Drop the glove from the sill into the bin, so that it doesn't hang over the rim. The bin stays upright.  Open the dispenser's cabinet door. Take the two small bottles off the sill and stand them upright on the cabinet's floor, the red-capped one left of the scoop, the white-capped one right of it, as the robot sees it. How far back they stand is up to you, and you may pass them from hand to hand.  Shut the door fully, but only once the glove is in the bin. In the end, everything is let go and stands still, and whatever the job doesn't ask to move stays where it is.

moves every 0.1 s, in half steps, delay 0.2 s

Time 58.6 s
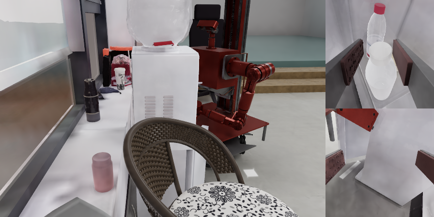C520 R499661609538533413416473453090e454574698 L524673558461543418408485536036e612646592

L526490525487490484500e491488552
L537490537485488480500
L541484542485488480500
L526488537494506491500
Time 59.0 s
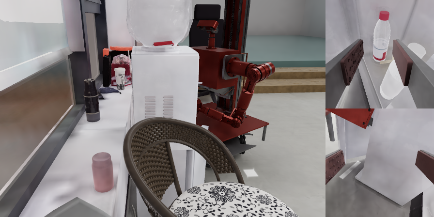C520 R499661609538533413416473453090e454574698 L529669563470539413405496531036e612645597

L511490527503524502500
L508494527506534506500e584520487
L508496532505538503500e608512508
L513498535503534499500
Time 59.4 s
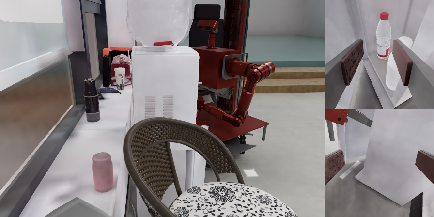C520 R499661609538533413416473453090e454574698 L532667571459538417410498543036e618645599

L515498534500532500500
L516498533497530501500e592492514
L518498531497524501500e582488514
L526496532497524501540
